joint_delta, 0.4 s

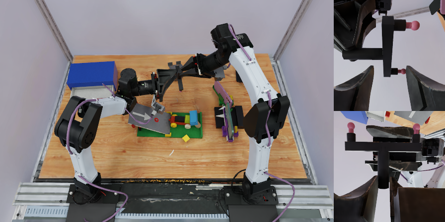R joints 17 116 123 -75 -41 100, 385 -40 291, 8 72 -69, -95 -15 -27, 16. L joints -24 107 58 49 58 104, 407 -9 245, 15 -99 1, 25 3 -97, 44. Camera -196 -4 958, 52 2 -85, 1 -100 -2

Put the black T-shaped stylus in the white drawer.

R500500500500500500484 L490520534501488505501
